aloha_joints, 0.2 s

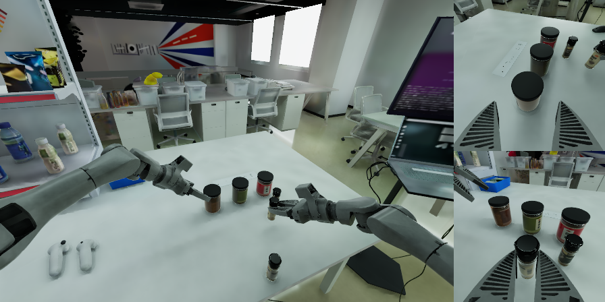R joints -44 -54 -19 -99 38 -27 28, 611 -187 121, 60 57 -56, 69 -73 0, 39. L joints 4 50 50 -90 -43 48 -28, 669 139 151, 45 -49 -75, -74 -68 0, 115. Base. Camera 46 26 716, 87 -1 -49, 0 -100 1
[0.075, 0.873, 0.869, -1.567, -0.747, 0.837, -0.487, 0.96, -0.762, -0.944, -0.339, -1.724, 0.657, -0.464, 0.486, 0.32, 0.000, 0.000, 0.000]

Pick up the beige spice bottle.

[0.075, 0.873, 0.869, -1.567, -0.747, 0.837, -0.487, 0.97, -0.764, -0.955, -0.326, -1.744, 0.669, -0.481, 0.483, 0.12, 0.000, 0.000, 0.000]
